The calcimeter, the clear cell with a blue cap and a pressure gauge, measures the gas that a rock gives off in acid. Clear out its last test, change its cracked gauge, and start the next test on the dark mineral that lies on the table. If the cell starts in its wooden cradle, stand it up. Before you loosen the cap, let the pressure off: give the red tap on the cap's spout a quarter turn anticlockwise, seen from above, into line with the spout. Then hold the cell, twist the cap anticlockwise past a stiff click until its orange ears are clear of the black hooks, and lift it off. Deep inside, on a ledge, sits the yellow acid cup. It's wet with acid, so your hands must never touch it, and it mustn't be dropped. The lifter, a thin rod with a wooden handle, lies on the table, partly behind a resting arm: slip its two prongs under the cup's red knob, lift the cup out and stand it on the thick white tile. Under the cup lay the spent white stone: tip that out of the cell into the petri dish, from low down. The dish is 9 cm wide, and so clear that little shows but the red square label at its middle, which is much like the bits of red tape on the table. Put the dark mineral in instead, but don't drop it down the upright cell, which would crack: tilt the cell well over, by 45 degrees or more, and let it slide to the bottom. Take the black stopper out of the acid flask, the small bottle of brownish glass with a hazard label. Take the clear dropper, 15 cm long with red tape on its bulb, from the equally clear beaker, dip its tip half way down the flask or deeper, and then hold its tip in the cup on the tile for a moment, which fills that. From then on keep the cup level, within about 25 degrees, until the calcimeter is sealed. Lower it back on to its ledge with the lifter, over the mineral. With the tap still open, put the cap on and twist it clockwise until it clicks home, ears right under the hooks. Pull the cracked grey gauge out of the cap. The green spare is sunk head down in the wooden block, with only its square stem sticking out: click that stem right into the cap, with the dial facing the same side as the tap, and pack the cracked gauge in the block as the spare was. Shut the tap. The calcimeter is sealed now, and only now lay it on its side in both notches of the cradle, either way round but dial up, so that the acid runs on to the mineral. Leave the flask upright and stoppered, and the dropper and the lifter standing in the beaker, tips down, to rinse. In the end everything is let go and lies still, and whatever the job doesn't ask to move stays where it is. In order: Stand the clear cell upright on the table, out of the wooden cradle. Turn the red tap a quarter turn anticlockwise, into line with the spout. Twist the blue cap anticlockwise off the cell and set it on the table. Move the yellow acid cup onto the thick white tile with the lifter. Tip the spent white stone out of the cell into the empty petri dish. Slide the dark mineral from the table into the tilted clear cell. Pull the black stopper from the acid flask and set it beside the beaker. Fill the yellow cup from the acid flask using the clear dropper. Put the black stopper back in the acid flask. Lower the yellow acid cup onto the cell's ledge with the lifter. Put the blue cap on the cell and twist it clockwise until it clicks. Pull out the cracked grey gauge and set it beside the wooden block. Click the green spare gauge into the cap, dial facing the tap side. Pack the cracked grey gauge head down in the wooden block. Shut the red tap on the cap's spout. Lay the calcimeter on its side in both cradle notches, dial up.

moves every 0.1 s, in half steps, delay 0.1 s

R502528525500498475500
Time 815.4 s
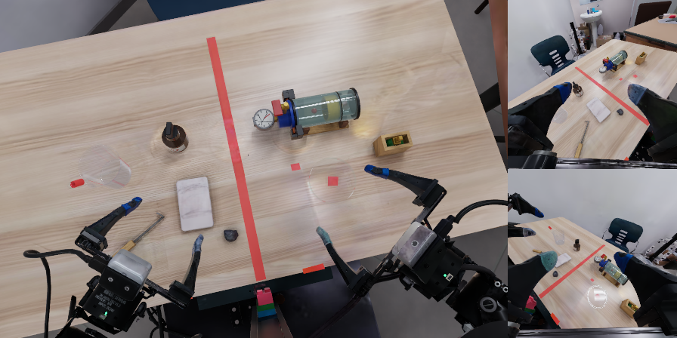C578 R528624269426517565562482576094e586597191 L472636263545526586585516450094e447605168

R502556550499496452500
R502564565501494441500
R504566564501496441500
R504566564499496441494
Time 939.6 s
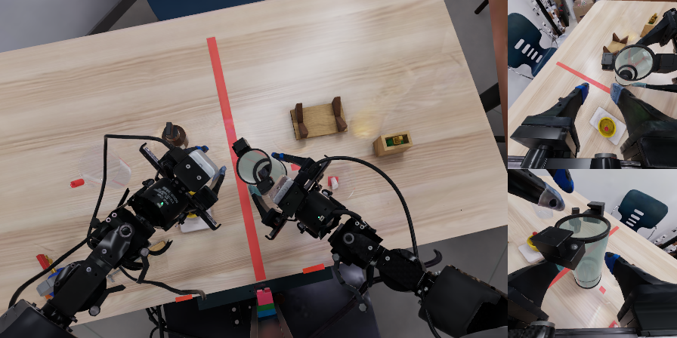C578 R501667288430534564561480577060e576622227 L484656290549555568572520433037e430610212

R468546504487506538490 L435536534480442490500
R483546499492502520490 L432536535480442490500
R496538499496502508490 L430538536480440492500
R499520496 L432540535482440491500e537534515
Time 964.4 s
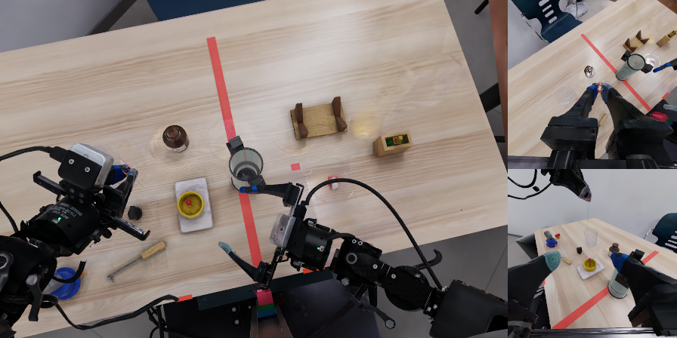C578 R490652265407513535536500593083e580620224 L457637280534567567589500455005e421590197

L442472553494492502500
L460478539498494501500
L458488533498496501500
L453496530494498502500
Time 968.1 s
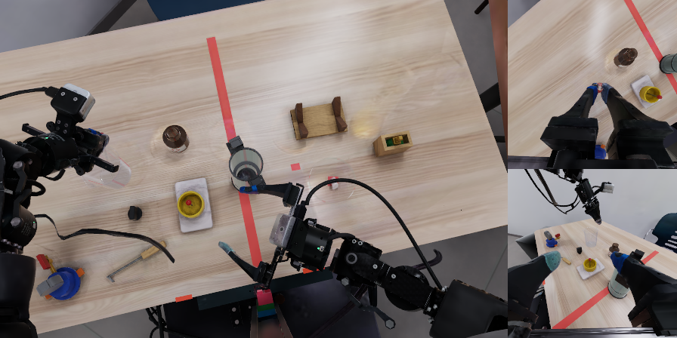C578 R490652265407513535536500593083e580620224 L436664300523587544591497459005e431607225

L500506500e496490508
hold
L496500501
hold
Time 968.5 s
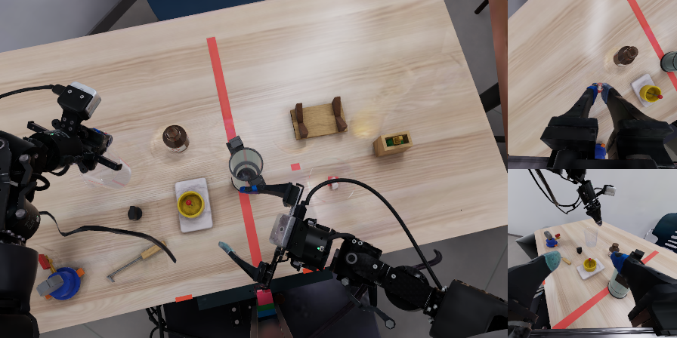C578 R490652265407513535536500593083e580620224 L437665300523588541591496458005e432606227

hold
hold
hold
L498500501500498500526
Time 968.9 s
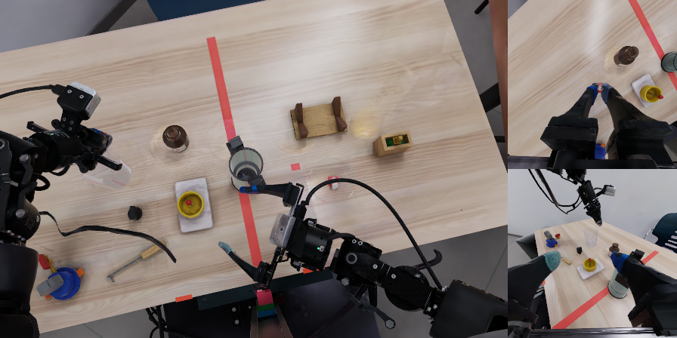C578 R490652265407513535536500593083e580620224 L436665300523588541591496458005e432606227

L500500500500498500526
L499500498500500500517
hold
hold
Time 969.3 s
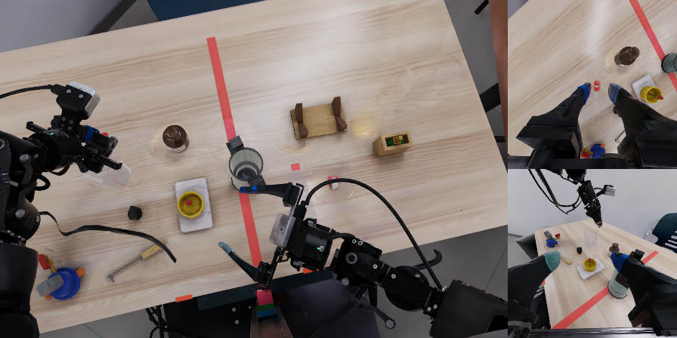C578 R490652265407513535536500593083e580620224 L436665300522588542591496459030e431605227

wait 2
L497470491
L494440481
L500456443508492499500
L517488410516484497500
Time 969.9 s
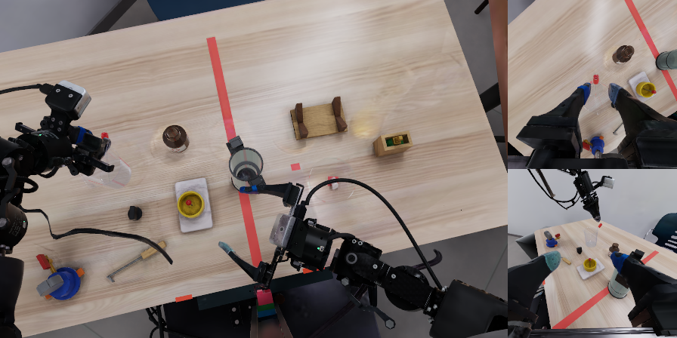C578 R490652265407513535536500593083e580620224 L435658297522587544592496461030e428603222

L532526382514480497500
L547532387517478494500
L551552407523470494509
L548574423528462495509
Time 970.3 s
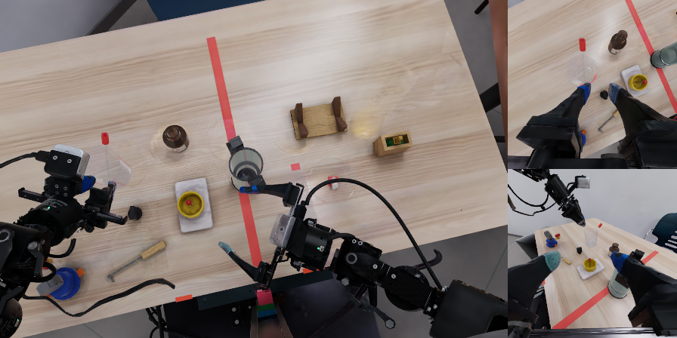C578 R490652265407513535536500593083e580620224 L439662278514579559598499479032e423597201

L533596434524468496507
L515612436516474499500
L494574462507482502500
L495534478499494503500
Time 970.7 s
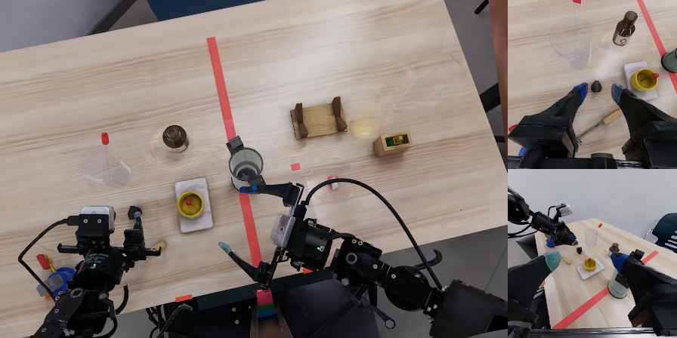C578 R490652265407513535536500593083e580620224 L444678267501568573600499499039e428604194

L496500501
L497498503
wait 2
L497510511502498499500
L495518516
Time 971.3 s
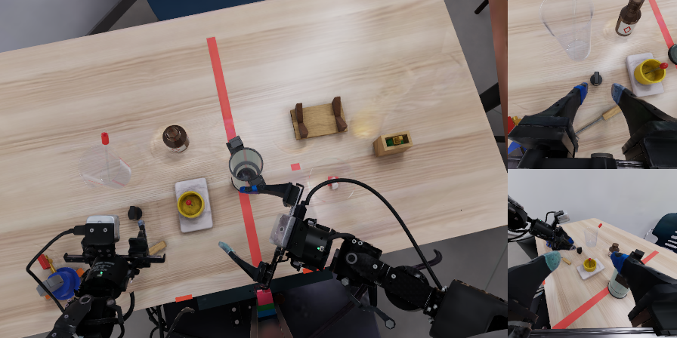C578 R490652265407513535536500593083e580620224 L443681266499568573600500501039e429606194

L497520516500496500500
L497518511500498500494
L501516510500498500494
L500516506498498501495
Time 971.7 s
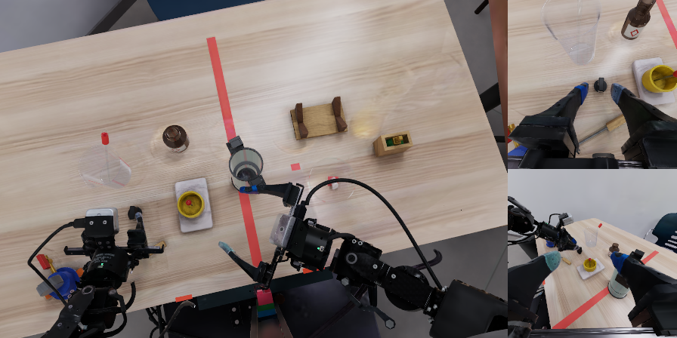C578 R490652265407513535536500593083e580620224 L442684269497567574600501503036e431609195

L502516506
L502516506
L503514501
L504510501
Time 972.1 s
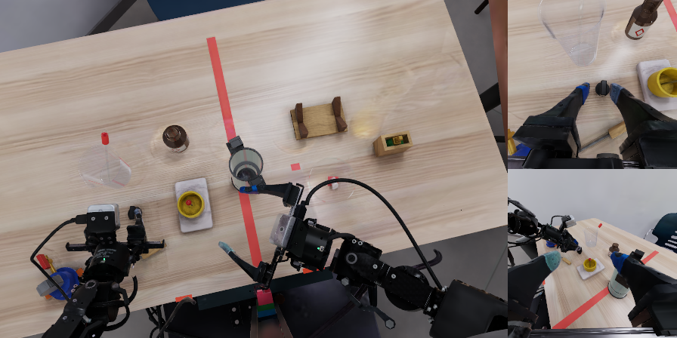C578 R490652265407513535536500593083e580620224 L441686271496567574600502504034e433611197

L504510499
L506508500499500498467
L508506497499500498467
L505504496499502498480
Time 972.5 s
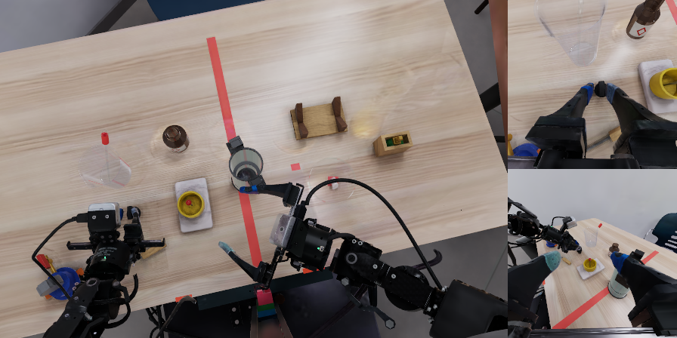C578 R490652265407513535536500593083e580620224 L441687271495567574600502505016e433612197

L505504496499502498491
L505504496497500499491
L503504497497500499491
L505502496
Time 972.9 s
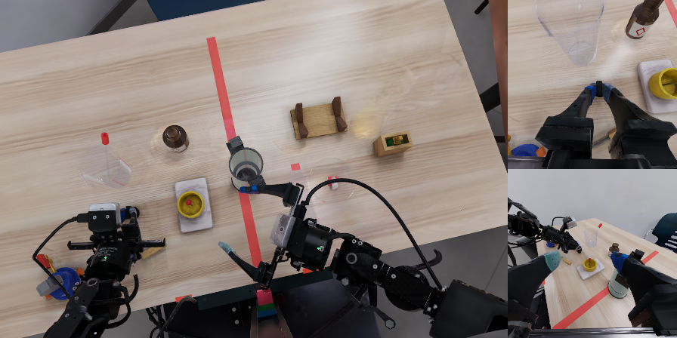C578 R490652265407513535536500593083e580620224 L441687271496567574600501504011e433612197

L503502497
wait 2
L503492497
L507482496497500499491
L508470497
L503460503501500497491
L519456525497502499491
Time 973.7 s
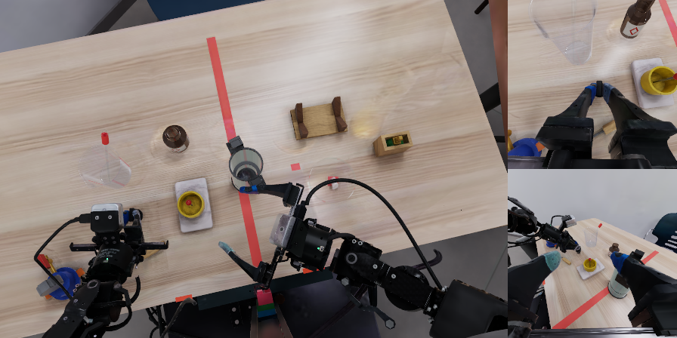C578 R490652265407513535536500593083e580620224 L444683270499569572600499503010e432610197

L529454549496504501491
L538452563501504502491
L537456566500502500491
L537460566495500497491
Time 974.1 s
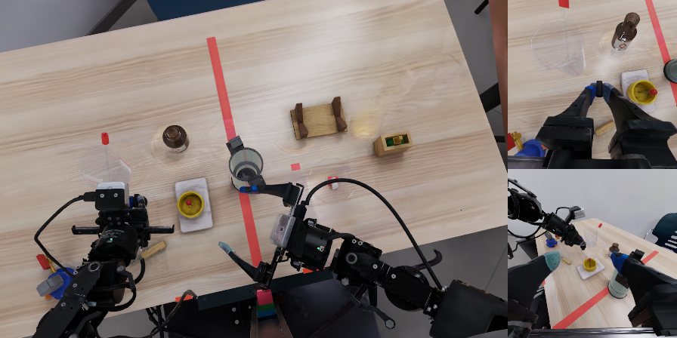C578 R490652265407513535536500593083e580620224 L448677277498573568600501502010e431610200

L530456570497498497491
L526458573499498496491
L526462571497498497491
L519464570496498499491
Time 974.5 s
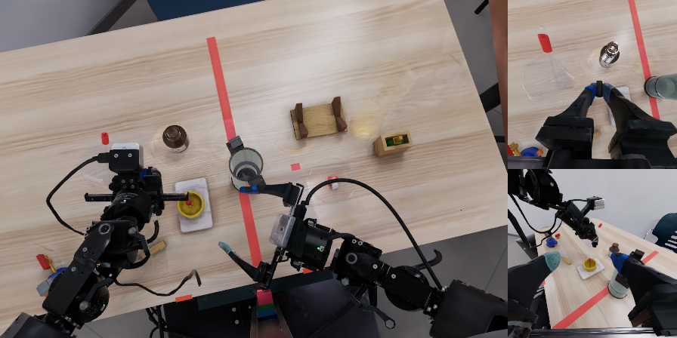C578 R490652265407513535536500593083e580620224 L455671289500577564600498502010e433613209

L516468566496498501491
L514472561
L511478551498498501491
L505484540
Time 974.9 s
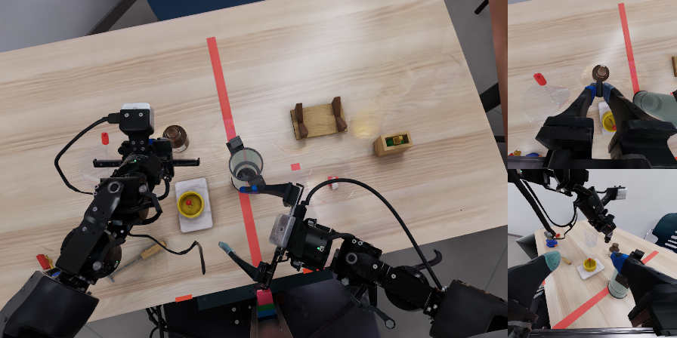C578 R490652265407513535536500593083e580620224 L460666300500579561600498502010e436615220

L503486535499498503491e520508527
L503490522e516508516
L504496520
L498502520
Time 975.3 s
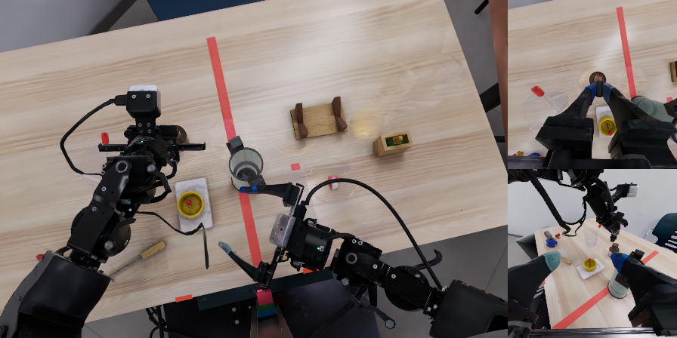C578 R490652265407513535536500593083e580620224 L461665305499581558600499502010e439615225

L500502519
L500502519503500501491
L501502521
L503502520501500502491
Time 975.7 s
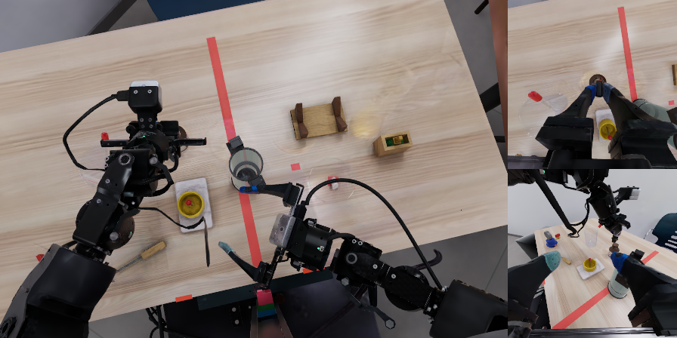C578 R490652265407513535536500593083e580620224 L461666307499582558600500503010e441616227

L503502514
L501498508
L497498505
L497496505
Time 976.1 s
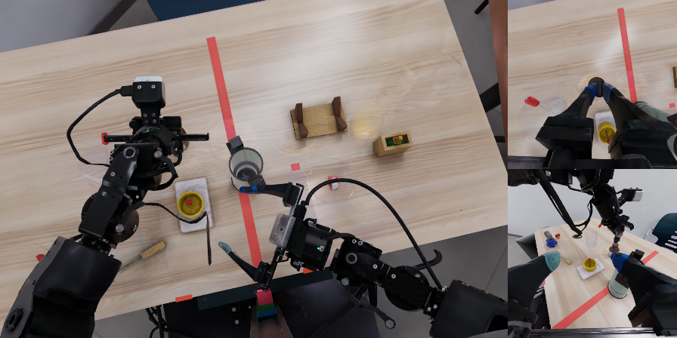C578 R490652265407513535536500593083e580620224 L462667309498582557600500503010e442616229

L497496505
L497496505
L497496505
L499496503
L499498503
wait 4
L500510500
L499518503
